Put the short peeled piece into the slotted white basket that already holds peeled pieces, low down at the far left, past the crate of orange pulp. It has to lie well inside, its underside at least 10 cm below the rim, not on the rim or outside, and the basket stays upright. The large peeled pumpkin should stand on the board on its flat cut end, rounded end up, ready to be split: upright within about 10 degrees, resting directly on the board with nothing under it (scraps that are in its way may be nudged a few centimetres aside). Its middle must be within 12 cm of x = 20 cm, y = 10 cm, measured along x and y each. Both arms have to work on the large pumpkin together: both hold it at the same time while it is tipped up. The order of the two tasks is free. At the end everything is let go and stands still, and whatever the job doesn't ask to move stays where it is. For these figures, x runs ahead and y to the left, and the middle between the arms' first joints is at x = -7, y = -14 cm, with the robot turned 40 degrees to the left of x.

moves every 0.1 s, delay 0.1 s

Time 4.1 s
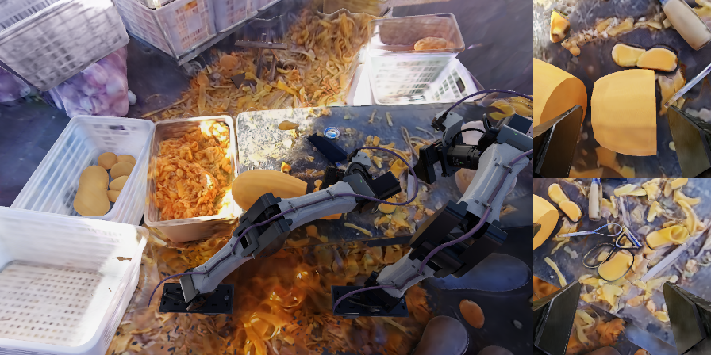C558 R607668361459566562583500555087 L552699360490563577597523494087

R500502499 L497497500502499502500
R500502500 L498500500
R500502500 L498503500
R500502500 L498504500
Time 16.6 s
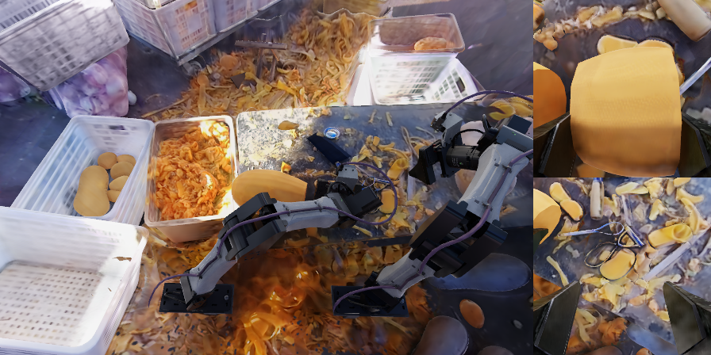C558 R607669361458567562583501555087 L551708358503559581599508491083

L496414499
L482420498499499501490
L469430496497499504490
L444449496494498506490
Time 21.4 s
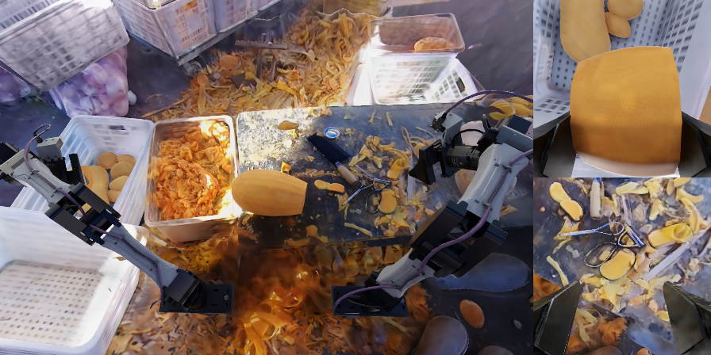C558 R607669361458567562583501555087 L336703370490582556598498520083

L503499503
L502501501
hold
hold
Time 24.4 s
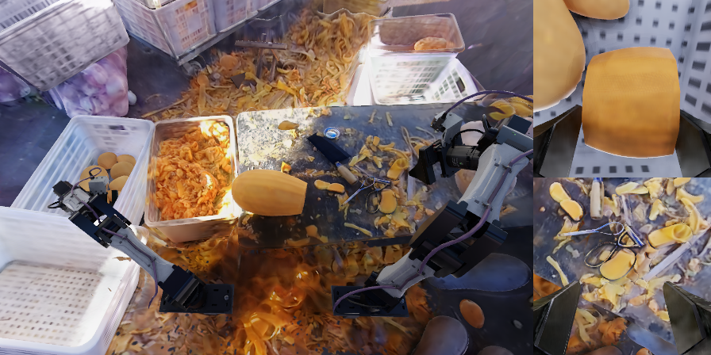C558 R607669361458567562583501555087 L336767372501590545600496505087

L504511488494499499500
L504511488494499499500
L504511489494499499500
L504510490494499499500
L504510490495499499500
L503509491496499499500
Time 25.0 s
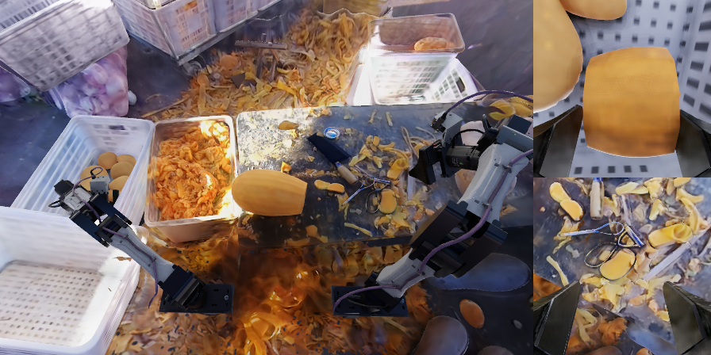C558 R607669361458567562583501555087 L336768372501590543600497504087

L503509492497499499500
L503508493497499499500
L503508494
L503507496
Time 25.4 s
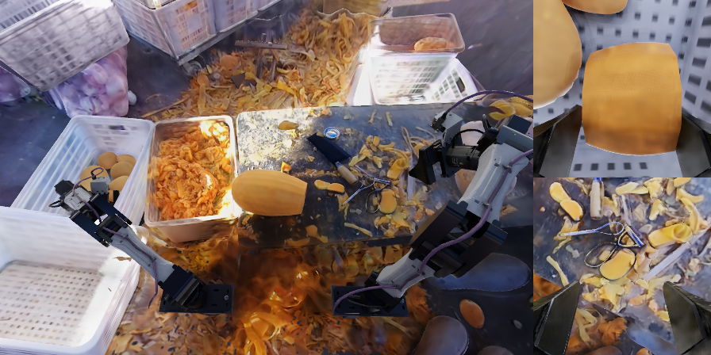C558 R607669361458567562583501555087 L336768371501591541600497505087

L503507496
L503505498
L502503500
L500500503
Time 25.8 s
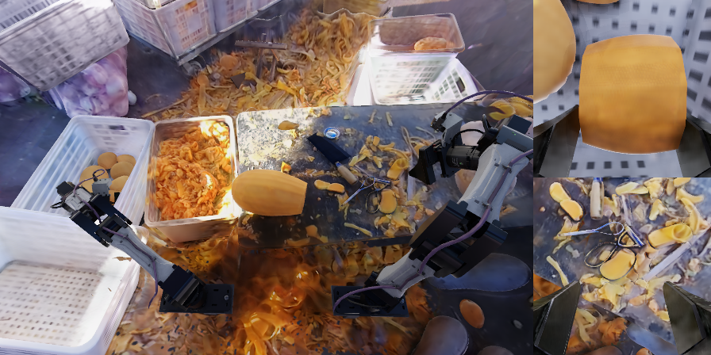C558 R607669361458567562583501555087 L337770369501592538600496506087

L499499504
L499499504
L499498504
L499499503
L498499503
L498498503
L498498503
L497497502
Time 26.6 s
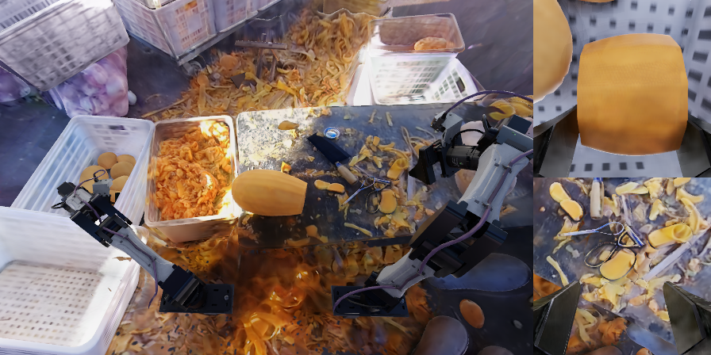C558 R607669361458567562583501555087 L338771369502592538600496505087

L497497502
L497497502
L498485502502500500500
L499472502
L500456502504500499500
L501438502505499499500
L498413506507498500500
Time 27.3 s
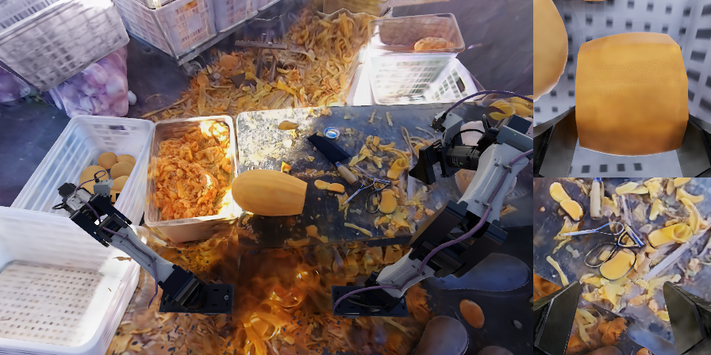C558 R607669361458567562583501555087 L339771368503592539600495505087

L496393511510498500500
L498383514512497501500
L503382511513496500500
L512386506513495498500
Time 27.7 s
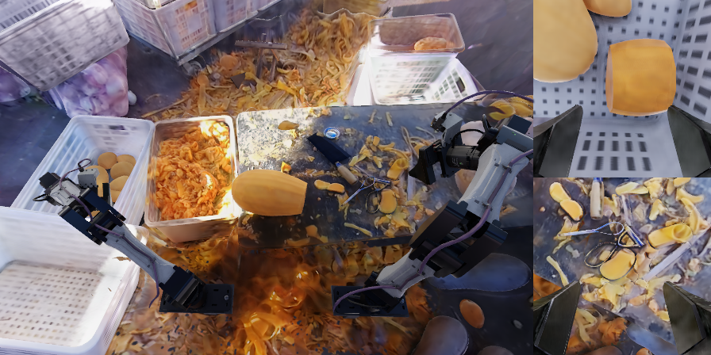C558 R607669361458567562583501555087 L334747371497589546600499508087

L520393502512495496500
L536402500511497496500
L549407499511500496500
L570419499510505496500
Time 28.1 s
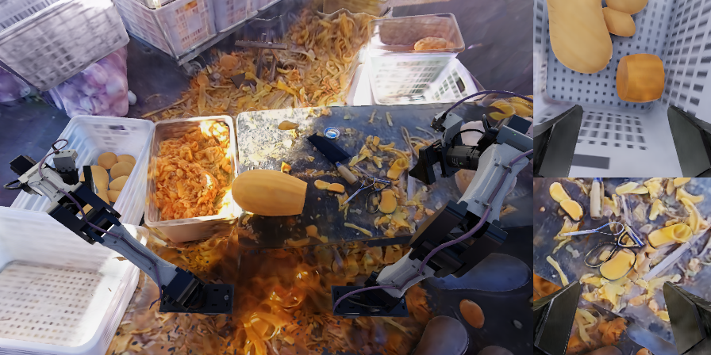C558 R607669361458567562583501555087 L335719370492583555599500513087

L580427504511508499500
R501500501 L593440506510512499500
R501499501501500499500 L599449509510515499500
R489505502502496499500 L600457509512518499500
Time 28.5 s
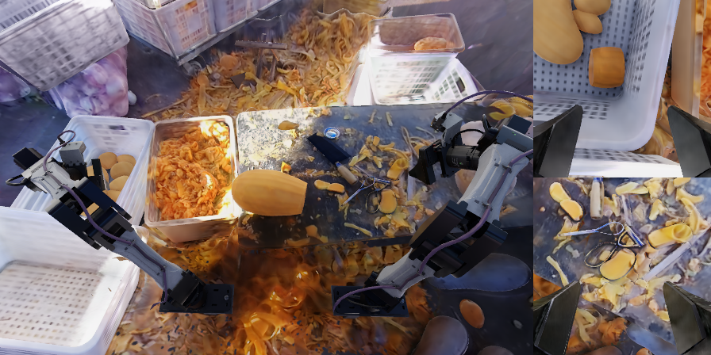C558 R607669361458567562583501555087 L357703367497581559600498508087

R477511501503492499500 L600464505513520498500
R459519500504487500488 L600472502514523497500
R447521501507483500488 L601479502516526497500
R442521502509481500486 L601488501518530496500
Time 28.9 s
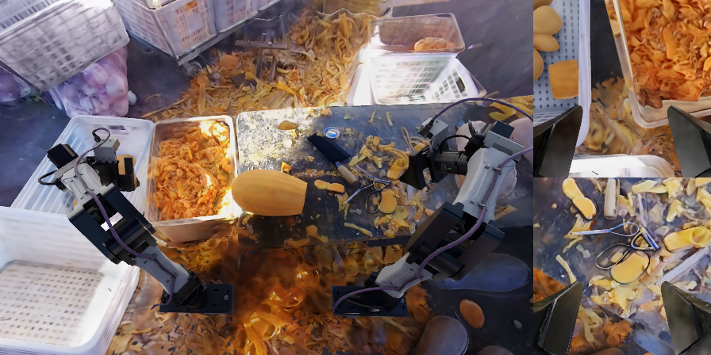C558 R598676359452567556579505561079 L387697366510576565599495490087

R441521504510481501492 L600494499519532496500
R441521506511481501488 L598499498520534495500
R440522506511482502492 L597500498520534495500
R440521506511482502488 L598500498522535495500
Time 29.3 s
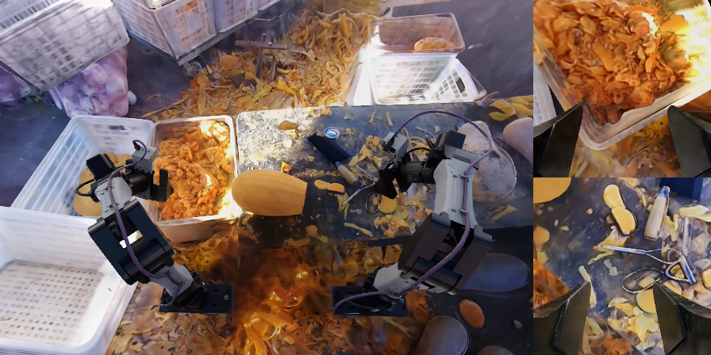C558 R578686357440565546565505576063 L415701364533566567592493462087

R440520507511483503492 L597499498523534495500
R442520509510484504490 L591501499524533493500
R443521509510485505494 L585502500524532491500
R447522511509487505493 L571504501522528489500
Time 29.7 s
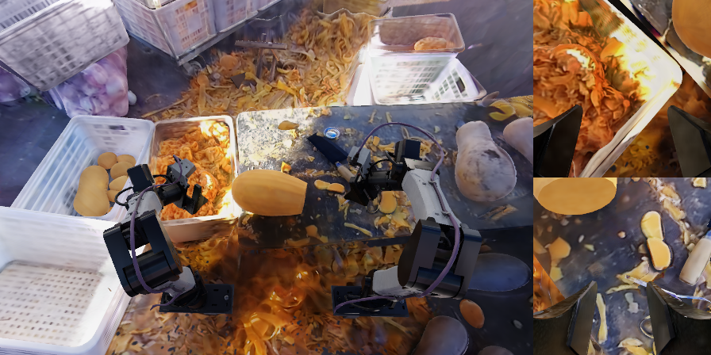C558 R558696355431563535547503588050 L443708362558554562575495434087

R451524512508488505500 L562507501519524487500
R456526514507489505500 L549510499515520486500
R460531514505491505500 L542508498512517486500
R467531509502492504500 L536504498511515488500
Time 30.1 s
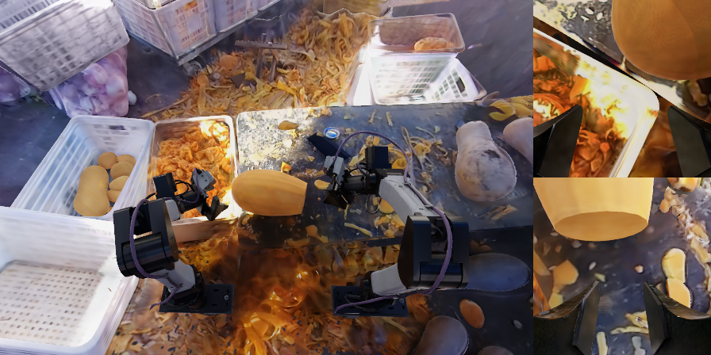C558 R543705355425560527534500594045 L460715362574539554559499419087

R471528505500493504500 L535503497510515488500
R481516506501496503500 L532504492506513489500
R489508505501498503500 L528507488502511490500
R494503504502499503500 L522500488501509493500
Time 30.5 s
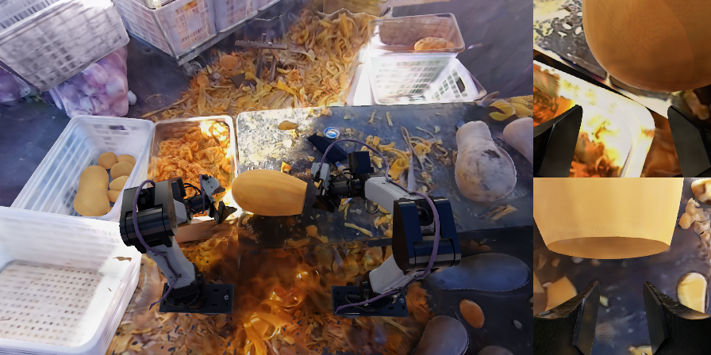C558 R535713356422559521528502596045 L467721362582530549551499414087

R495503503 L517495490501507494500
R495503502 L513491490500506495500
R495503501 L512493489499506496500
R496503500 L512495487498505496500
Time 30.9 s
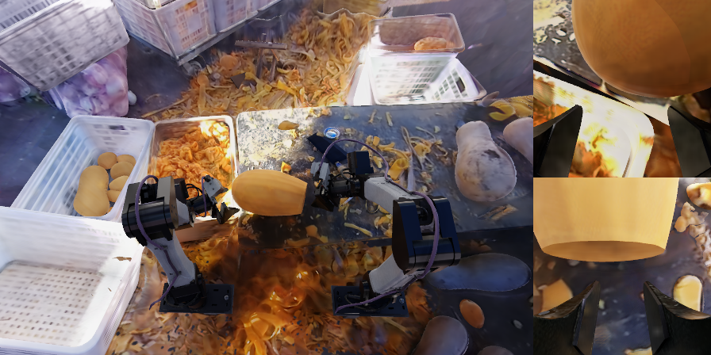C558 R535713357422558523528500596045 L468722363584527548549500413087

R497502499 L512496487498505496500
R497501499 L511496489498504496500
R498500499 L507495494499503498500
L503495498
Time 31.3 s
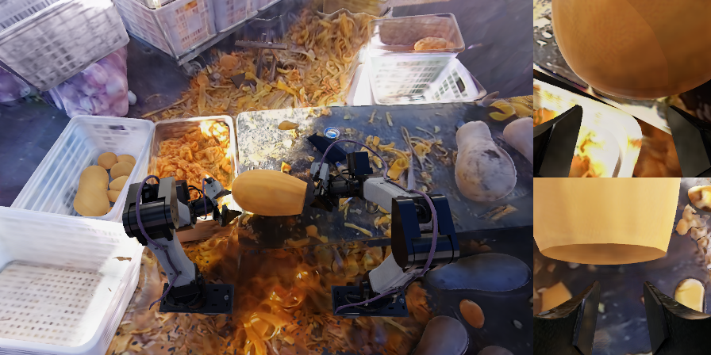C558 R534714357421557522527501596045 L471722360586525544546496411087

L500496500
L500497500
hold
hold
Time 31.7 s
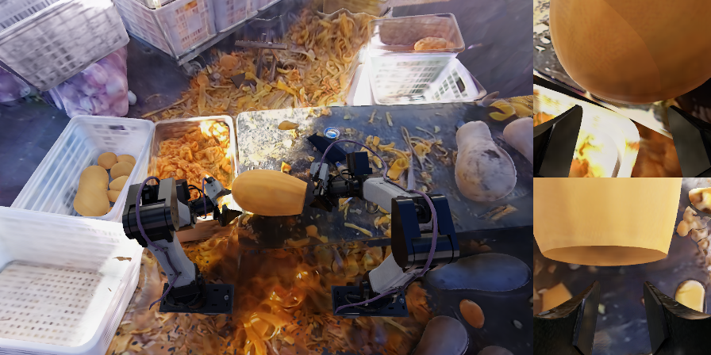C558 R534714357421557522527501596045 L472721359587524543545497411087

hold
hold
hold
hold
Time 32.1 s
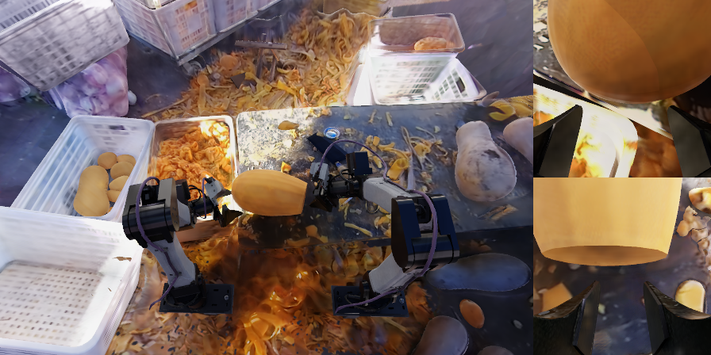C558 R534714357421557522527501596045 L472721359587524543545496411087

hold
R493500500 L505498504502499501500
R486500501501501502500 L511495507502498501500
R483501500501500502500 L514495506503498501500
R484500500502500502500 L513496504502498501500
